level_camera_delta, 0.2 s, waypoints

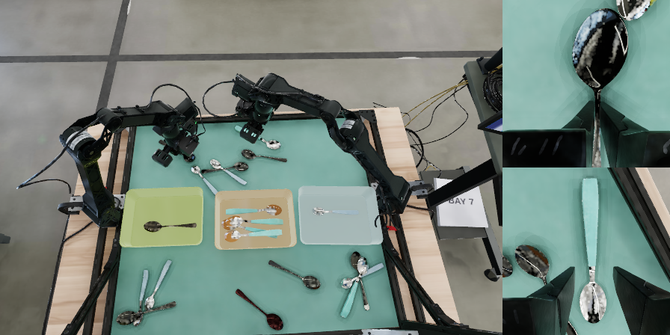R 21 908 546, -12 99 7, 49 0 87, 33. L -269 976 485, -3 100 -2, -51 -3 -86, 4. Camera 988, 0 92 40, 100 0 0

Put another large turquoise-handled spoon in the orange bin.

R498506504500500500501 L500500500500500500496
